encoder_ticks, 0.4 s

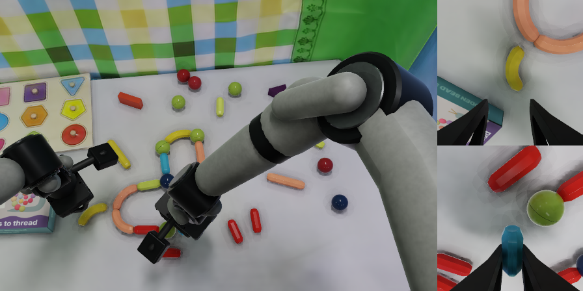R joints -92 -5 -116 -95 35 29 -27, 276 76 49, 1 0 -100, 70 72 1, 17. L joints -58 72 -76 -117 30 56 -31, 334 292 89, 1 0 -100, -85 -53 -1, 39. Camera 43 40 830, 46 -5 -89, -11 -99 0
1001,1988,729,965,2450,2377,1735,17,1390,2871,1184,720,2392,2687,1697,39

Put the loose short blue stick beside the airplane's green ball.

1051,1960,711,1006,2435,2374,1740,11,1398,2865,1184,726,2394,2689,1701,41
